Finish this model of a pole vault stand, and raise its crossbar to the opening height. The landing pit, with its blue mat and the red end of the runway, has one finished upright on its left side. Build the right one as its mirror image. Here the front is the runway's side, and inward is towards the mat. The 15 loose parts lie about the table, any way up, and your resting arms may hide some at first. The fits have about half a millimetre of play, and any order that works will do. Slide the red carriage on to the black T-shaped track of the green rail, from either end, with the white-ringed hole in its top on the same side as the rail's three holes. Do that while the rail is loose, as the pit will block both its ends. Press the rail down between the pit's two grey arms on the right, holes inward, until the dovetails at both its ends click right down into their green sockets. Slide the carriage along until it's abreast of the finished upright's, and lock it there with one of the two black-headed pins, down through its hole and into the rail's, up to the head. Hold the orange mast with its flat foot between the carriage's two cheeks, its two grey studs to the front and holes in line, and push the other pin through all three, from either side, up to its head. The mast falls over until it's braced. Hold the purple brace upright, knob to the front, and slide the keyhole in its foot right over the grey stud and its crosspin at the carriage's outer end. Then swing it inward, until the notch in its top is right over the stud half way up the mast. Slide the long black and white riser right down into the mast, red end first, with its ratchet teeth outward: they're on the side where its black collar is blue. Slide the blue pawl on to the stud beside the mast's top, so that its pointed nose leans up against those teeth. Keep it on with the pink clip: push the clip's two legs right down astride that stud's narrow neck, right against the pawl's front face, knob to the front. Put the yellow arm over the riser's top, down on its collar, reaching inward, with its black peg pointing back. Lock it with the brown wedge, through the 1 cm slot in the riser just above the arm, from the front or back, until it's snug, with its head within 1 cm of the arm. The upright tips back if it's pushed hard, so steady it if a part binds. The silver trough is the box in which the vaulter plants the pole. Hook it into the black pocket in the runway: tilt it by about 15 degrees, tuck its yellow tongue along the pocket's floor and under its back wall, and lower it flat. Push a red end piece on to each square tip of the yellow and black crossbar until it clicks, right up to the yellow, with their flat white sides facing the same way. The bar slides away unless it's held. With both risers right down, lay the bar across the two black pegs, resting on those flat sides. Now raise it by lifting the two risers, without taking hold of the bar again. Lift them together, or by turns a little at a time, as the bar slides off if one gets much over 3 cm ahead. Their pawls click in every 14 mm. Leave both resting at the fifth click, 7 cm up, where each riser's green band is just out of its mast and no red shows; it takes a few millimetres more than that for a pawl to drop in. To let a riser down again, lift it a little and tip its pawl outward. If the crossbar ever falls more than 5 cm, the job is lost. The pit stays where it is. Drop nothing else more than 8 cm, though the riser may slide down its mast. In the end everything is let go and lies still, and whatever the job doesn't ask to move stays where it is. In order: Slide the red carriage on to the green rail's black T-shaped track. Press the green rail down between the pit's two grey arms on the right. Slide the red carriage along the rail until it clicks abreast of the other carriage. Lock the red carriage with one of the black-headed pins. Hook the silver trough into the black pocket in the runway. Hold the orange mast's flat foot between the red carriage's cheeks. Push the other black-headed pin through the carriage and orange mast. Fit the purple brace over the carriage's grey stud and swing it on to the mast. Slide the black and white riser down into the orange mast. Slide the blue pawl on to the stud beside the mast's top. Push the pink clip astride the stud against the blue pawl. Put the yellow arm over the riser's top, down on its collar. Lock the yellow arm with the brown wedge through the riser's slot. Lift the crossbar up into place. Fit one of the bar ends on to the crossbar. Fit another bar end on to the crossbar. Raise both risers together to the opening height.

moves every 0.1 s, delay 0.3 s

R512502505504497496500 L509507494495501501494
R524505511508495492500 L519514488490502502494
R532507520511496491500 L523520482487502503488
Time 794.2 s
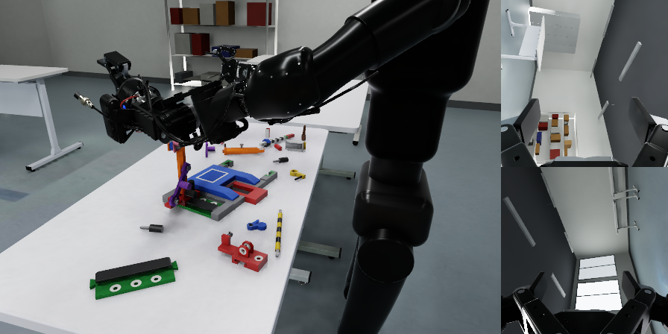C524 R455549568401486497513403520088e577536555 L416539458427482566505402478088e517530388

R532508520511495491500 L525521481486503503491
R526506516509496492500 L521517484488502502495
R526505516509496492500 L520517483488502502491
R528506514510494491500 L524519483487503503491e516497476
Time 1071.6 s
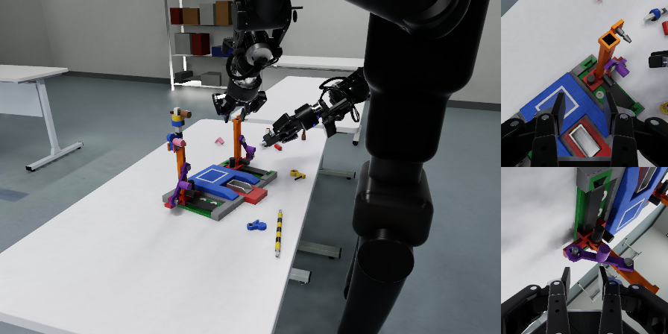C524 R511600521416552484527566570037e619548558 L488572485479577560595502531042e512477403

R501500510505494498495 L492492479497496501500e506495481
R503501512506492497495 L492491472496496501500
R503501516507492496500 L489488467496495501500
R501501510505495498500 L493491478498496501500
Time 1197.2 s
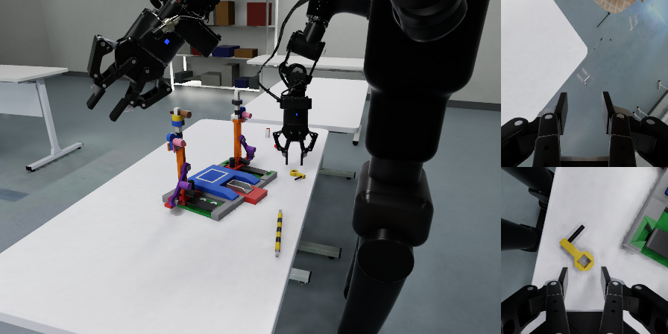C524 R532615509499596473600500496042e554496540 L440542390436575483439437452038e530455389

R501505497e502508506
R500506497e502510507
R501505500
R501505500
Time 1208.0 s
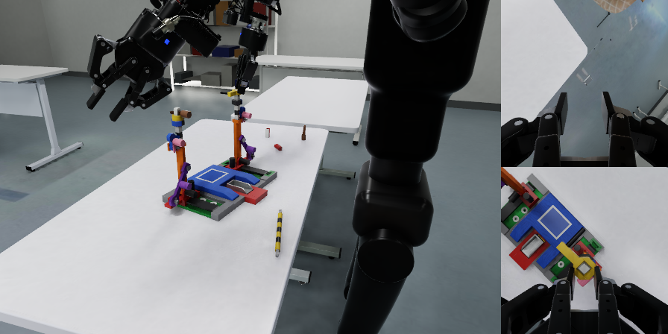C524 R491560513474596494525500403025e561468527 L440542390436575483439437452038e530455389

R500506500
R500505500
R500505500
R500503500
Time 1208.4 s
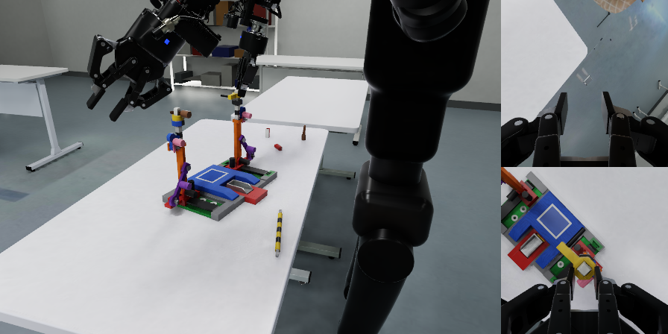C524 R491562513474596494525500403025e560469527 L440542390436575483439437452038e530455389

hold
hold
hold
R500501500
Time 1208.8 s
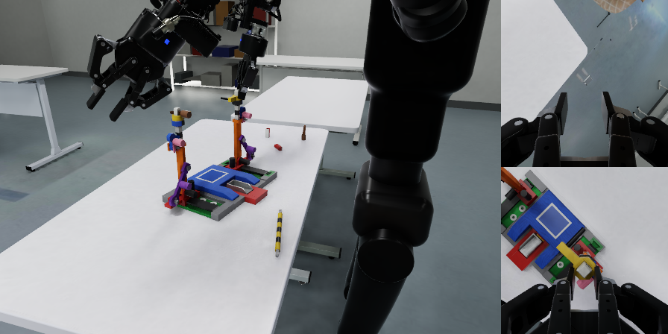C524 R491563513474596494525500403025e560470527 L440542390436575483439437452038e530455389

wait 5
R500501500
R500502500
hold
hold
hold
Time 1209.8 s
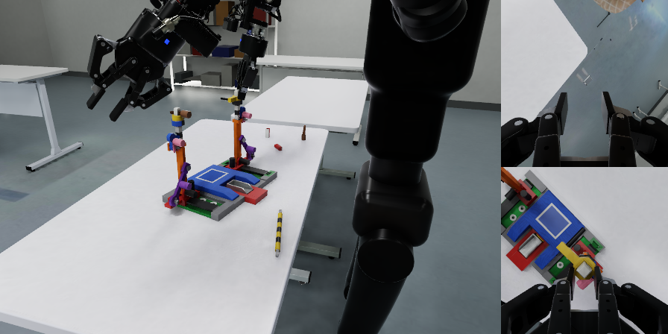C524 R491563513474596494525500403025e560470527 L440542390436575483439437452038e530455389

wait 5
R500501500
R500500500
hold
hold
hold
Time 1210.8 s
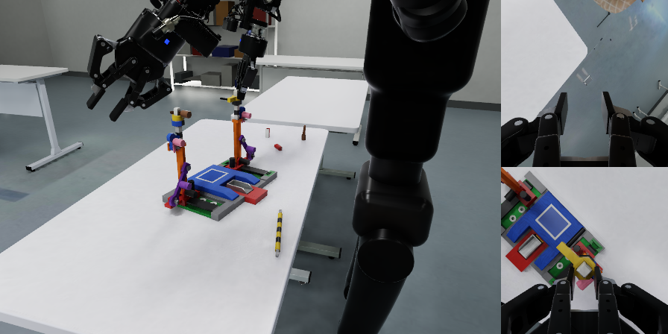C524 R491563513474596494525500403025e560470527 L440542390436575483439437452038e530455389

hold
R500500500500500500521
R500500500500500500521
R500500500500500500517
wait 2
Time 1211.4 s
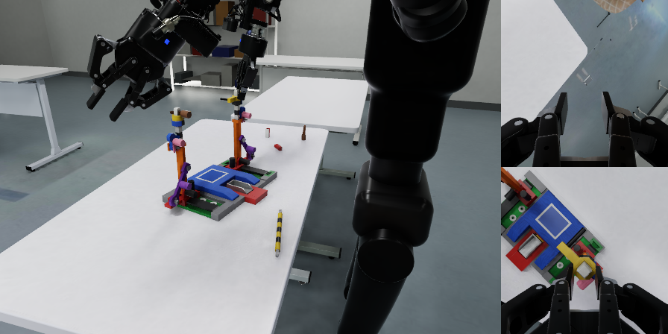C524 R491564513474596494525500403042e560470527 L440542390436575483439437452038e530455389

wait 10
R503488501
R506476502
R511475509499506501500
R515481515499511501500
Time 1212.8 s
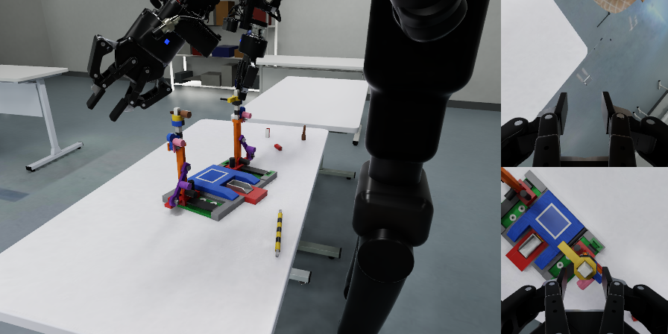C524 R492562513474596494525500403045e561468528 L440542390436575483439437452038e530455389

R518492523500515500493
R518500523500517500493
R519505524500518500490
R519506523500518500494
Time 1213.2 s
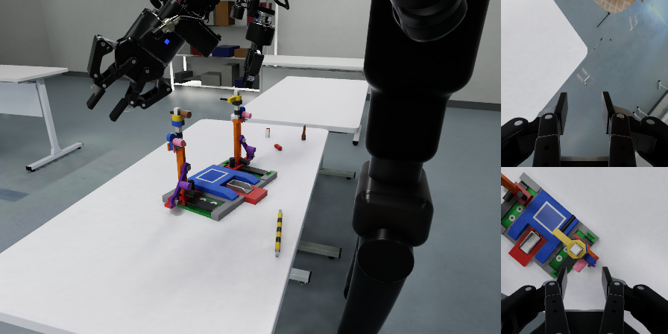C524 R497555519473596497510499401043e566462529 L440542390436575483439437452038e530455389

R519508524500518500491
R519509523500518500493
R520511523500518499494
R519512523500518499500
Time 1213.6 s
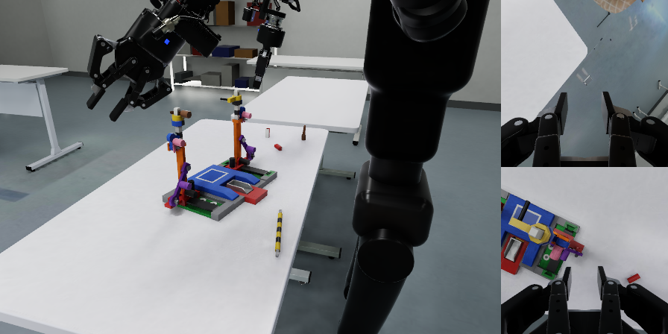C524 R505558529473596504483500401032e571458530 L440542390436575483439437452038e530455389

R519513524500518500500
R520513523500518500500
R521514523500518499500
R520515523499518499500
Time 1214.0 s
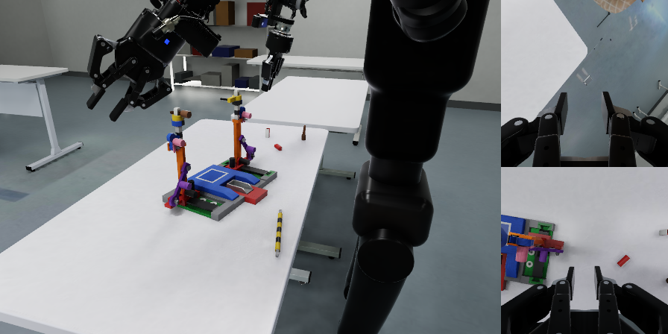C524 R513563539475596511457500410026e573457532 L440542390436575483439437452038e530455389

R520517523499518499500
R521518523500518499500
R522520523500518499500
R522520523499518499500
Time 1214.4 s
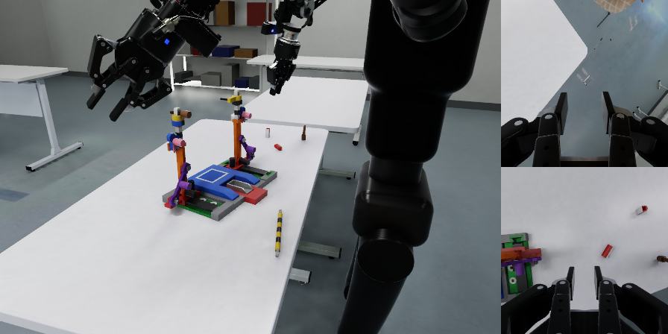C524 R521569549479596517435500424026e573458535 L440542390436575483439437452038e530455389

R521521523499519499500
R521522523499519499500
R514514513499510499500
R512514513500510500500
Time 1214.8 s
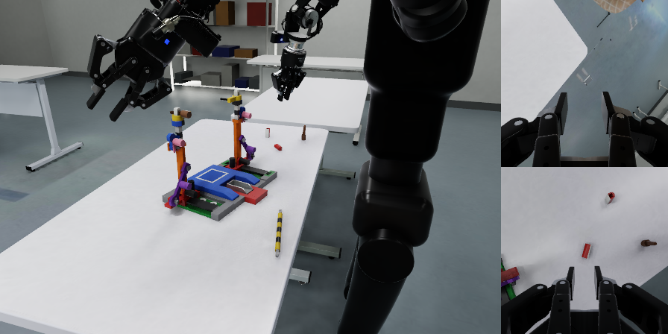C524 R529576559485596522417500445026e573461539 L440542390436575483439437452038e530455389

R515518519500516500500e494511506
R514515514499511499500e494509504
R512514513500510499500
R515519518500515500500
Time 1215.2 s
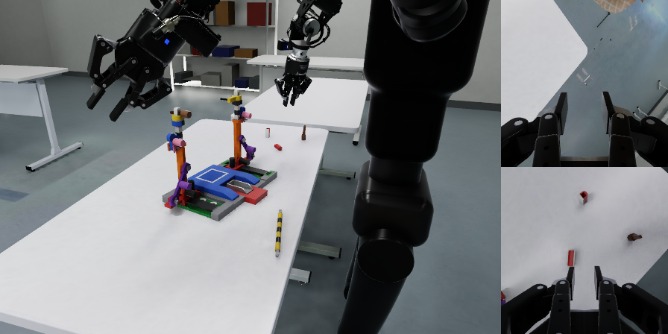C524 R535583566490597524407500463026e571465543 L440542390436575483439437452038e530455389

R514516515500511499500
R514516514499511499500
R516520519500515500500
R514516515500511499500
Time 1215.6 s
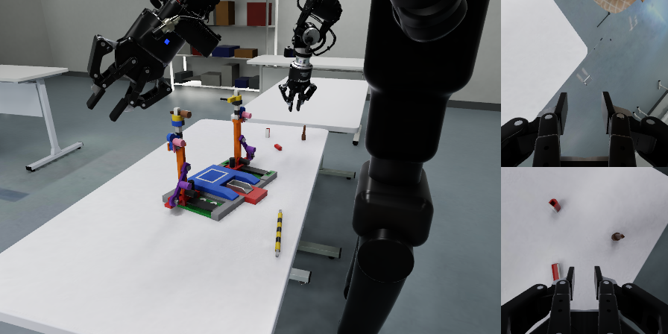C524 R540589572494596526403500477026e570470546 L440542390436575483439437452038e530455389

R513516512499510499500
R511516513499511500500
R512516512500510500500
R508512509500508500500
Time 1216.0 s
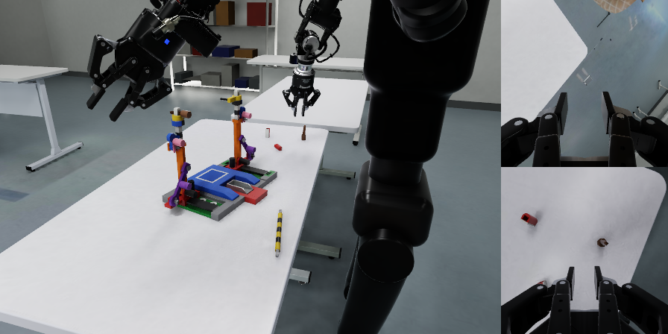C524 R545595578499597526400500494026e569475550 L440542390436575483439437452038e530455389

R507510506499506499500
R506509506500505500500
R505508504500504500500
R504507503499504500500
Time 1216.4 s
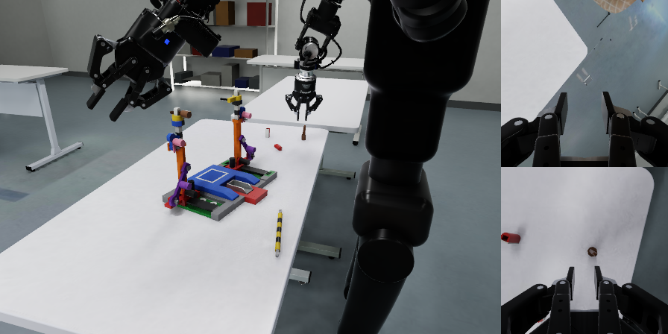C524 R548600582502597526400500506026e569480553 L440542390436575483439437452038e530455389

R503506503499504500500
R504506503500504500500
R504506503500503500500
R503505503
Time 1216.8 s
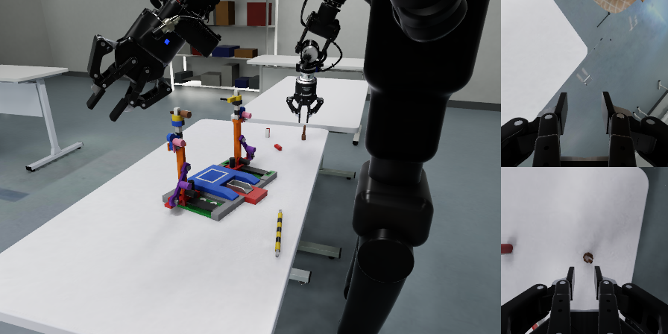C524 R550602584503597526401500512026e569482555 L440542390436575483439437452038e530455389

R501503501
hold
hold
hold
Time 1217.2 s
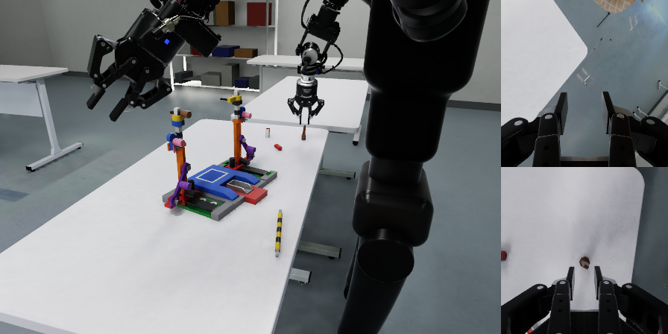C524 R551604585504596526401500514026e569484556 L440542390436575483439437452038e530455389

R500503500499501500500
R500506501
R501506501
R502506501500501500500
R501507501
R501505501
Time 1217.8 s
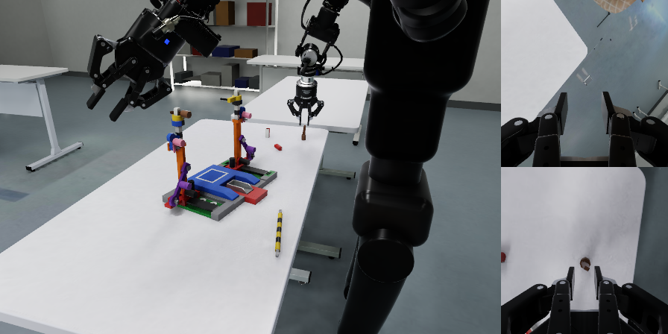C524 R551606586504597525401500515026e569485556 L440542390436575483439437452038e530455389

R500505500
R499506501500501499500
R500506501
R501506500
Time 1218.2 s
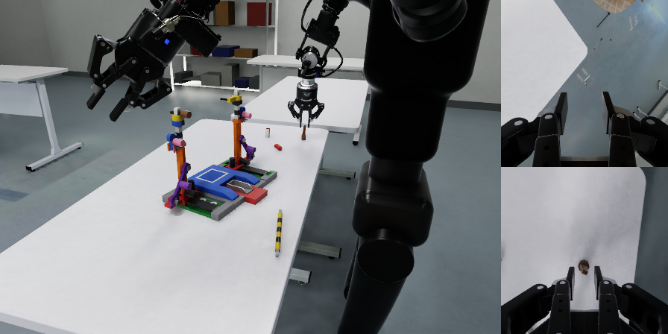C524 R551608586504597525401500516026e568487557 L440542390436575483439437452038e530455389

R501507500
R500506500
R501506500
R500507500
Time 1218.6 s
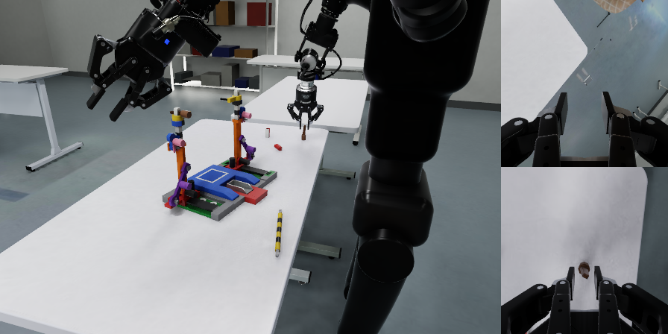C524 R551610587505597525401501517026e568489557 L440542390436575483439437452038e530455389

R500506500
R500506500
R500507501
R500506500
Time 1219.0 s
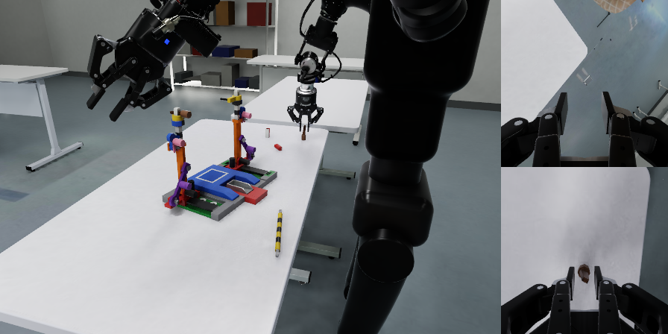C524 R552612587505597525401501517026e567492557 L440542390436575483439437452038e530455389

R501503499
R500501499
hold
hold
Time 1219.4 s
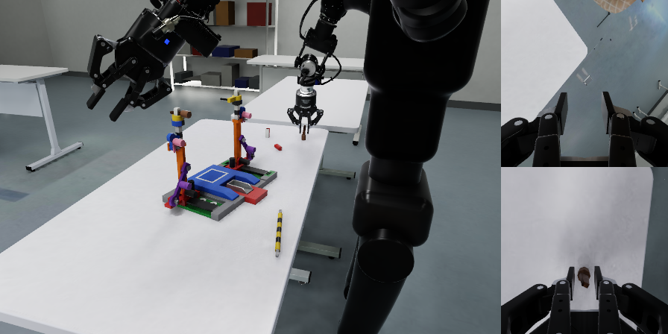C524 R552614588505597525401501517026e567493557 L440542390436575483439437452038e530455389

R500500499500500500474
R500500499500500500473
R500500499500500500486
R500500499500500500490
R500500499500500500490
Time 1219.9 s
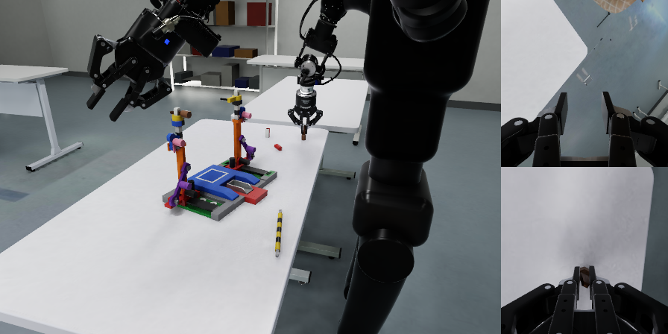C524 R552614588505597525401501517010e567493557 L440542390436575483439437452038e530455389

R500500500500500500490
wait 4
R500487500 L511495502501508498500
R500475500 L522490504502515497500
R494472493495503504490 L526490507503516498500
R490477482490506507490 L526492512503517498500
R488483477488508508490 L526494515504518497500
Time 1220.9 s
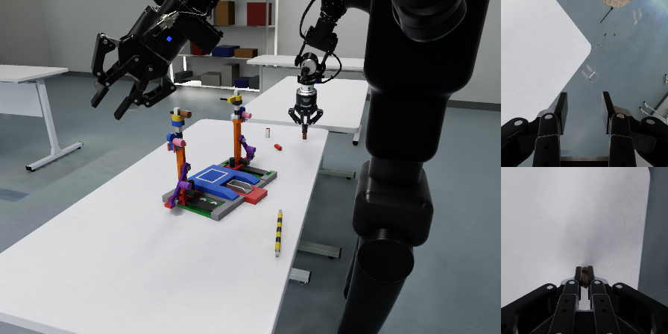C524 R552610587506597525401502517010e569490557 L445540391436577491432439459038e534454385

R487488474486509508491 L525494515504518498500
R488491473486509509490 L525496517503517498500
R490492474486509509490 L525498519503517497500
R490493474486509508490 L524499521503518497500
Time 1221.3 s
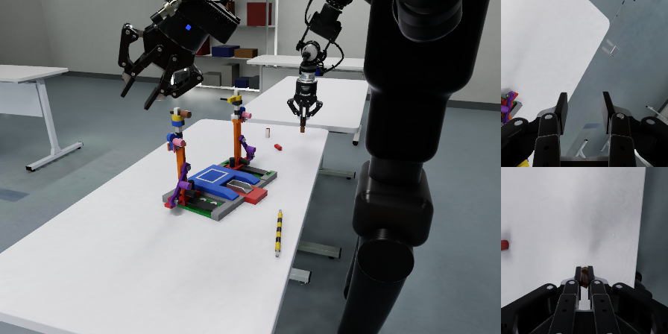C524 R547603576497600507404496527010e574483560 L456537397439579510421442477038e544451378

R489493475486509508490 L524500519501518498500
R490493473486509508491 L524503520501518497500e501490521
R492494474486509508490 L524505522501518497500
R491494473485509508490 L523507524501518497500
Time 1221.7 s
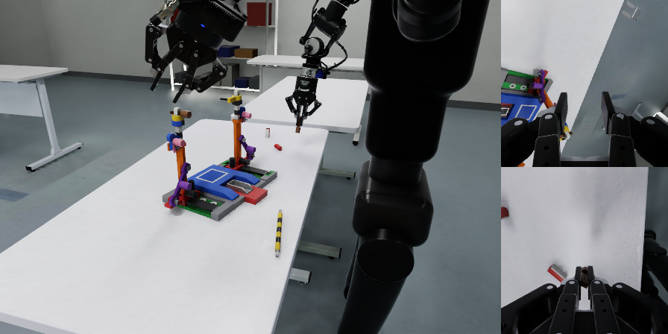C524 R542600564484598487409491540010e581482564 L466537406447580530416446496038e549448379

R491494474485509508490 L523507527502518497500e494498511
R492495475486509507490 L522508528502517497500e490498516
R493496476487509507491 L520511526501516497500
R496498485492505504491 L513507518501511498500
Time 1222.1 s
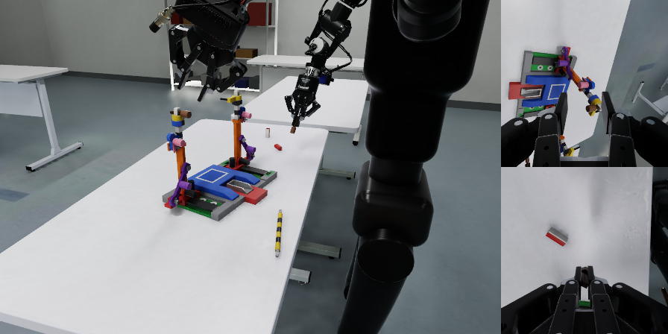C524 R537596552470590468416490553010e586483567 L476539417461580545416449518038e548447383

R497498486492505504490 L512508519501510498500
R492495480489507506491e510511507 L515510526502514498500e486502514
R497498484491506504490 L513508522502511498500e488501514
R498499486491506504490 L512510520500510498500
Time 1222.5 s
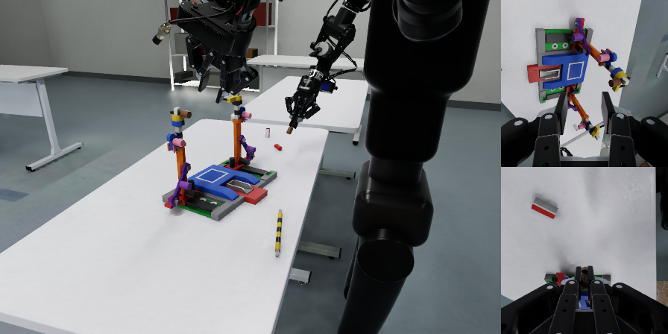C524 R533594543459581459422492562010e589487569 L482542426473581552419451534038e544447387

R494496481490506505490 L514511527501513498500
R496498483491505504491 L512510524501512498500
R496498484491505504490 L511511523501511498500
R495498481490506505490 L512513528502513499500
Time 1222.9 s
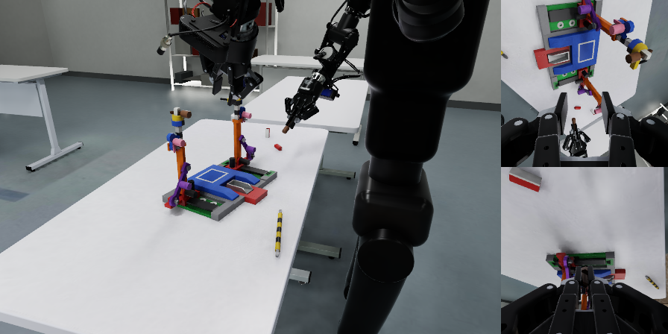C524 R530592535449571451428495569010e591491571 L489546436486580558425453547038e539449391

R496498481491505504490 L512513526502512498500e483512502
R497499482491505503490 L512514526501511498500e482513503
R494498481490506505490 L511514528501512498500
R496499480490505505491 L512514529501512498500
